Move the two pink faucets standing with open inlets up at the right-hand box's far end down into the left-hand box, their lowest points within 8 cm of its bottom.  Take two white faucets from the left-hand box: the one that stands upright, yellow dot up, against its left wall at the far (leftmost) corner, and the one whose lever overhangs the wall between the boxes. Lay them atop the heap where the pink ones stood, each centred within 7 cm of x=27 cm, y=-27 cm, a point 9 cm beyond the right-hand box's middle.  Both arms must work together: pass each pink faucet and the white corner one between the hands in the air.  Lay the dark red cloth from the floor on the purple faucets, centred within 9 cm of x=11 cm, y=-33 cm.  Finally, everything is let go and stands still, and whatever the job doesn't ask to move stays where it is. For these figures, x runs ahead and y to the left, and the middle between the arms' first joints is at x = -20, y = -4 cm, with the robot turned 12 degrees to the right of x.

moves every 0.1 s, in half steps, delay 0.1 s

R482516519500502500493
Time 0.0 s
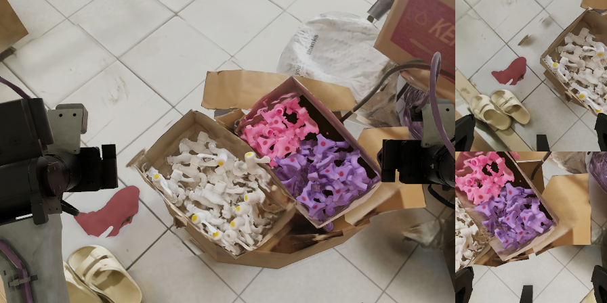C566 R580660322494589545600507501089 L439654318495586550600501508090

R467532539498504500493
R453546555496506501500
R454550563496510501492
R456548566498514498492
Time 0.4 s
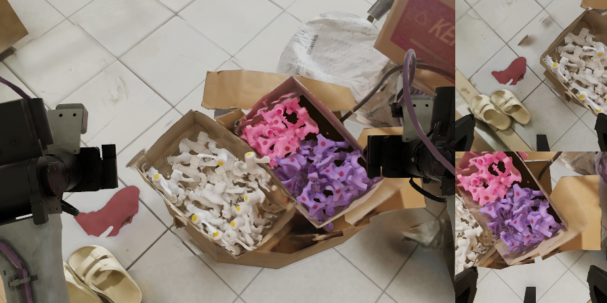C566 R573665327492590543600507502081 L439654318495586550600501508090

R458546564500514498500
R458546566502514498493
R458548566502516500493
R458546566502516500500
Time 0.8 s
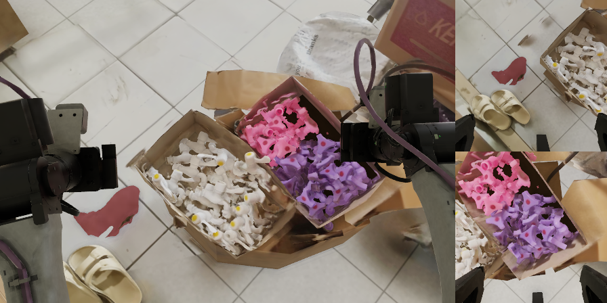C566 R565673336494591541600507500071 L439654318495586550600501508090

R456546566502514500492
R456546564500514498492
R454544567502514498500
R453538569502514500493
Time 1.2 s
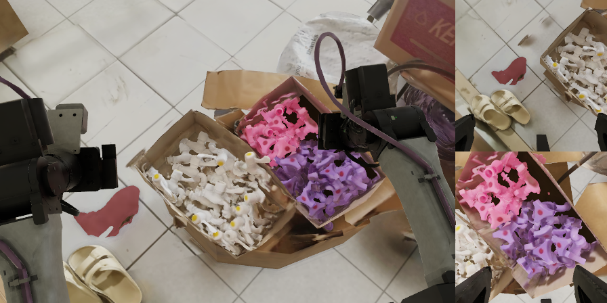C566 R557682345496592539600506496061 L439654318495586550600501508090

R453532571506512499493
R453530571506512499500
R453532569504512499492
R451534569504512499492
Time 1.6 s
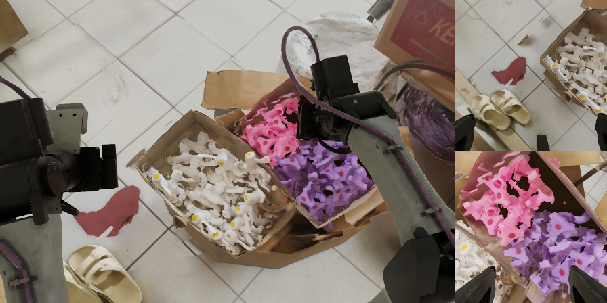C566 R549690354497593537600506493053 L439654318495586550600501508090

R451536569502512500500
R454542567502512498493
R456544564502510498493
R463546557502510498500
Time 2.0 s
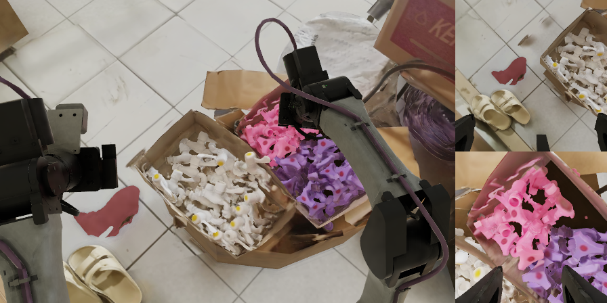C566 R541698365498593537599506489042 L439654318495586550600501508090

R473552552502508498500
R482554549502508498500
R490552544502506498500
R494534533502506498500
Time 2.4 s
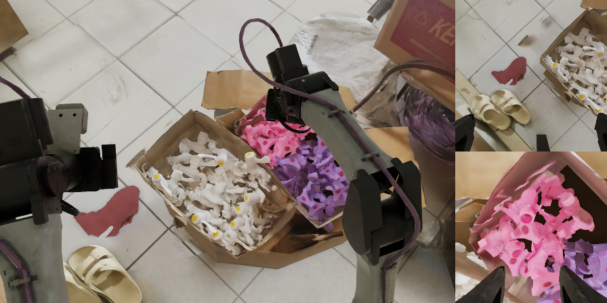C566 R537706371499593536599506487041 L439654318495586550600501508090

R497526527504504497500
R501522524504504497500
R503524524504504497500
R505530522
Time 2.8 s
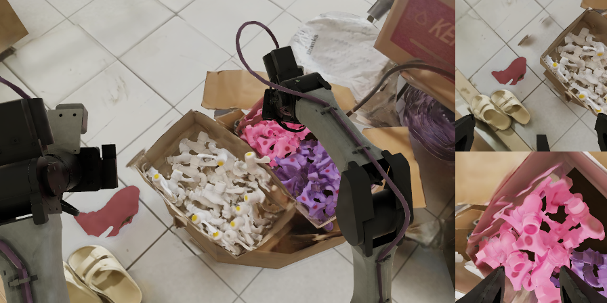C566 R535712375499593536599506486041 L439654318495586550600501508090

R505528520
R504522518
R504520518
R504520516
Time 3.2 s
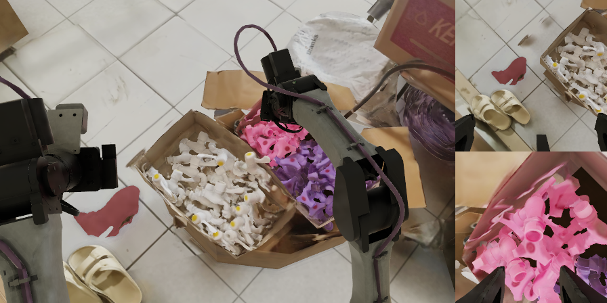C566 R535715376499593536599506486041 L439654318495586550600501508090

R506520517
R508516513
R508510511
R507506509
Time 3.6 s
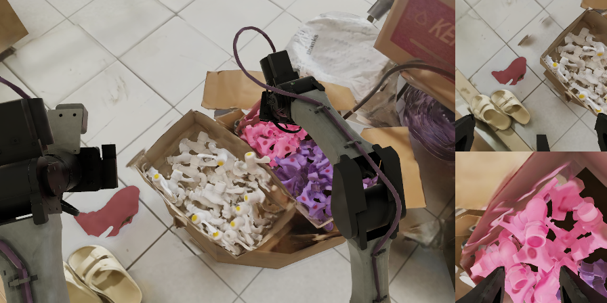C566 R535718377499593537599506486041 L439654318495586550600501508090

R507506509
R507506507
R507506507
R507506507
R507506507
R507506507
R507506507
R507506507
R509506505
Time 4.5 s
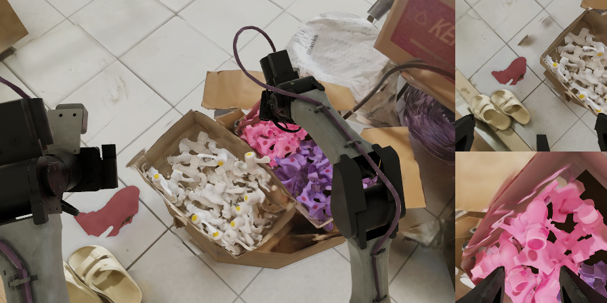C566 R535718378500593537599506486041 L439654318495586550600501508090

R508504501
R506502499
hold
hold
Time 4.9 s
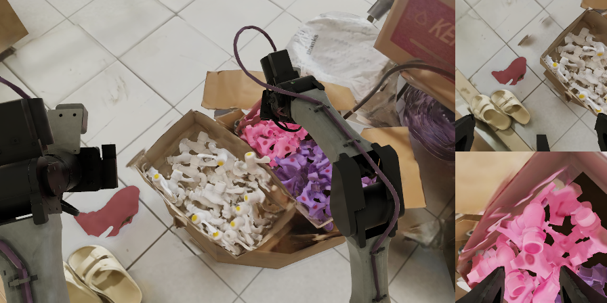C566 R535718379501593537599505485041 L439654318495586550600501508090

hold
R501516508
R502526514
R502534518
R502530516
R500520516
R498512516
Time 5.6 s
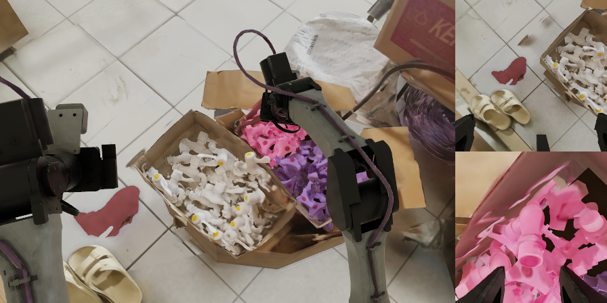C566 R536724380502594535599504484041 L439654318495586550600501508090

R498510516
R500512514
R500514512
R497514510
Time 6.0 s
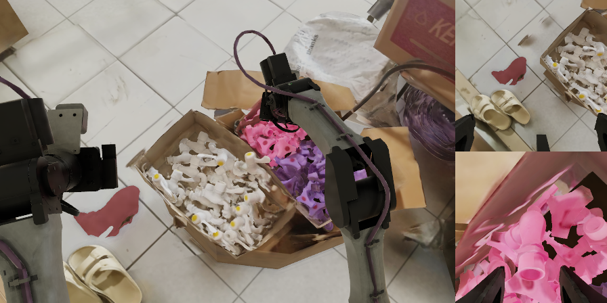C566 R536726382502593536599504484041 L439654318495586550600501508090

R497508508
R497504506
R497498506
R497498506
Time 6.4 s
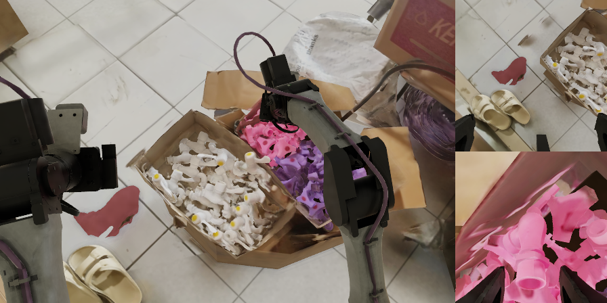C566 R536728383502593536599504484041 L439654318495586550600501508090

R497498504
R499500504
hold
hold
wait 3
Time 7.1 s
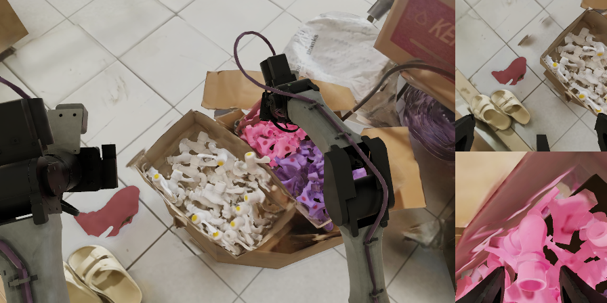C566 R536727383502593537599505484041 L439654318495586550600501508090

hold
hold
R498498500500498502460
R498500500500500502460
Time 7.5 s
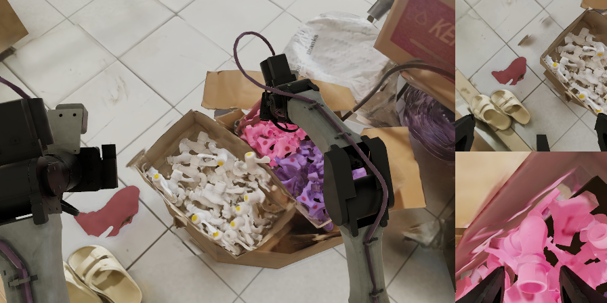C566 R536728383502593537599504485041 L439654318495586550600501508090

R498500498500500502482
R498500498500500502483
R498500498500500502483
R492476503 L522514515495510493494
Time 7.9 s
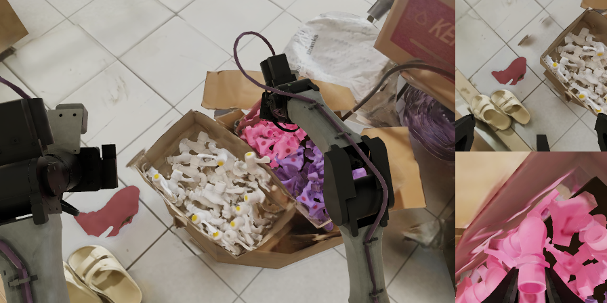C566 R536727383502593537599504485018 L439654318495586550600501508090

R489450508 L546528530490520485494
R487444508501498504490 L551530534490522483500
R487426506503494506490 L555528533492524483494
R486416504505492507490 L553520531496524482494
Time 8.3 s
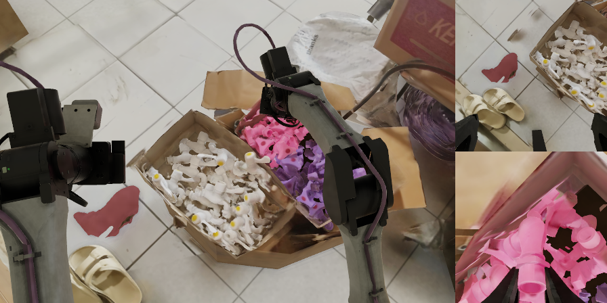C566 R536723384502593536599504485018 L444659322503589545600496501083

R484398502505490509490 L559520534495528480500
R486406502507490509490 L546514530496522484500
R479398491508486515490 L553518537495526480494
R469392478511480519490 L564516542497530478494
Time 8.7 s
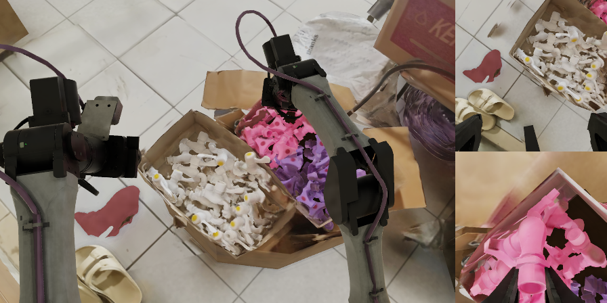C566 R536715385500594535599504487018 L451665326514591538599488492078

R467390476513480520490 L560510540499528480500
R456398459516474526490 L566514544497530478494
R444420443516466530490 L569514545497532476494
R446444447514468528490 L562510540497528478500
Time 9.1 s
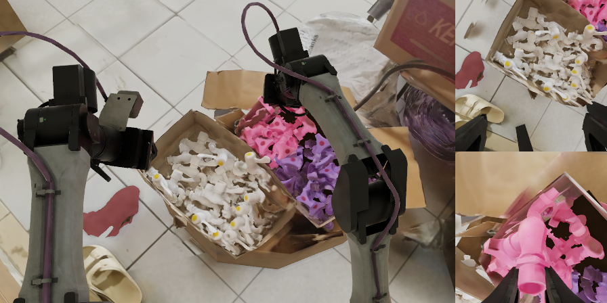C566 R533706380490593536599512496018 L459670332526591531596479481070

R438450446514466530490 L568516539495530474494
R430450445518462532490 L572518541494532473494
R434452446516466528490 L565512536497530476500
R430444441518464532490 L569518533493532475493
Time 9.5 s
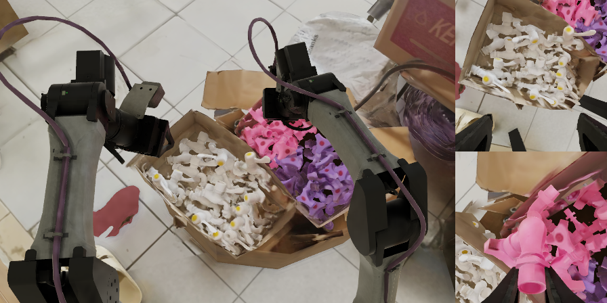C566 R528705371475590535597523510018 L468675339539590522590469469063

R428440441521462536490 L571518533490532473493
R436446444516466532490 L565510530493528475500
R434444442516464532490 L568518525490530473494
R434446444518466532490 L565516520489528475494
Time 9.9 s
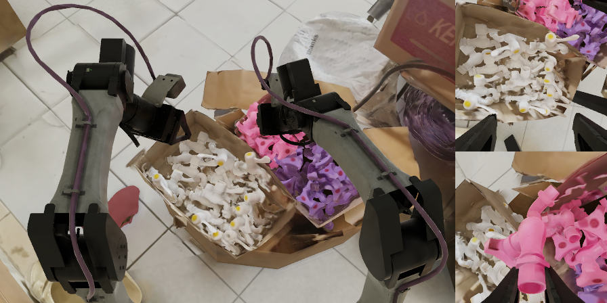C566 R520702362459585533591534525018 L476681346549586512582459459055

R437452438516466530490 L563514520489528475500
R449454452513474524490 L547506508491520479500
R455452464513476524490 L540508495492514483500
R461456465513478522490 L535506489494510487500
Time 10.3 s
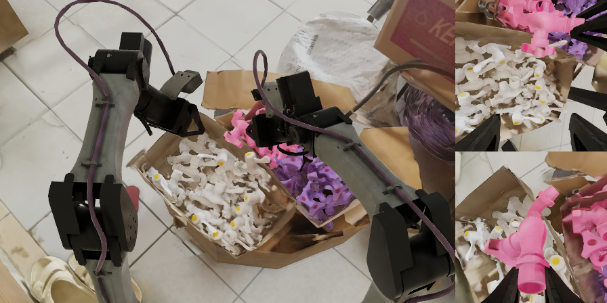C566 R514700355447579531583542536018 L484685351556583503574452453051

R462460459511480521490 L537510491496508488500
R464460460511480519490 L535516493495506491500
R465458466510482517490 L529518494495504491500
R469460468510484517490 L526514499495504491500
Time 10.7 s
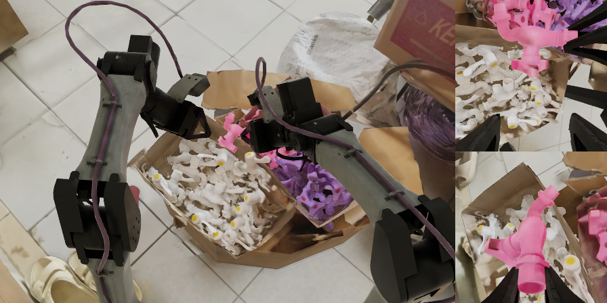C566 R510699352441575528578546542018 L487687350557582501571450450051

R471462467510484515490 L524516497495502491500
R473464465508484515490 L524516497493502491500
R473462467510484515490 L524516495493502491500
R476464473508488513490 L520510497493500491500
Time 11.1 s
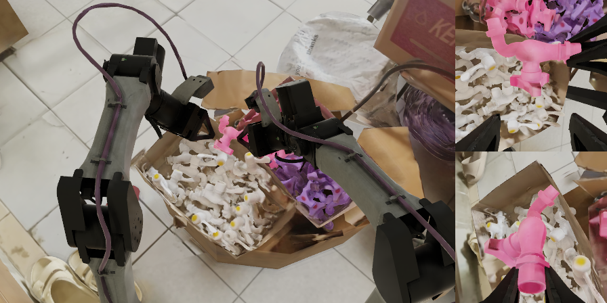C566 R508698350437573527575548546018 L489689350558582500570450449051

R481466476508490511490 L518508496493500491500
R483466480508492511490 L515506494493500493500
R485466482507492509490 L513506492491500493500
R485468480507492509490 L513506492491500493500
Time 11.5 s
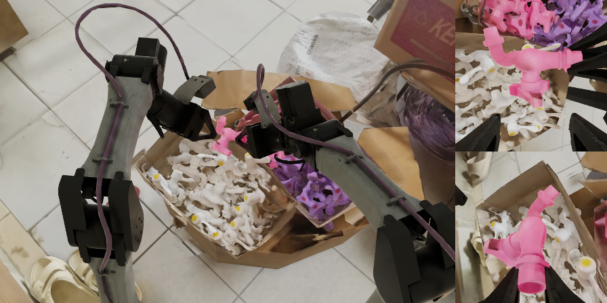C566 R507697349436572526573548548018 L490689351558581501570450448051

R485468482505492509490 L513506492491500493500
R485468482505492509490 L513506492491500493500
R485468482505494509490 L513506492491500493500
R487468482505494507490 L513506492491500493500
R487468482505494507490 L511504492493500493500
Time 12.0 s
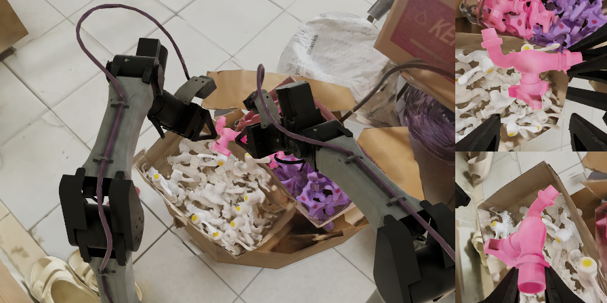C566 R507697349435572526573548548018 L490690351559581500569450449051

R487468482505494507490 L507500495495500495500
R487468482505494507490 L503498496
R487468482505494507490 L501498496
R488472483505494507490 L499498496
